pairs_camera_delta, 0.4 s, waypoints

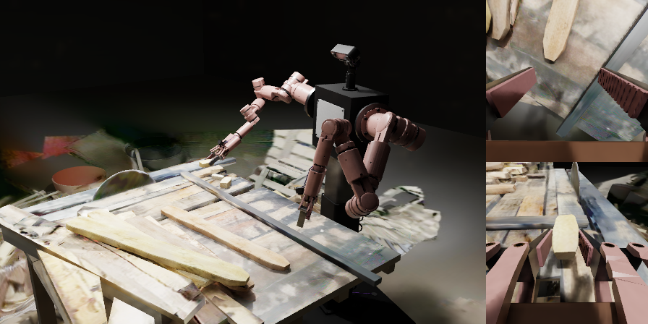R -170 -2 2249, -71 64 -29, -57 -28 77, 37. L 198 202 1481, -23 94 25, 37 -16 92, 81. Camera 838, 0 -94 -34

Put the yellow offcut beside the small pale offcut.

R: position x=+0 y=+11 z=+5 rotation rx=-0.1 ry=-0.1 rz=-0.1 grip=-37 | L: position x=+0 y=+0 z=+0 rotation rx=+0.0 ry=+0.0 rz=+0.1
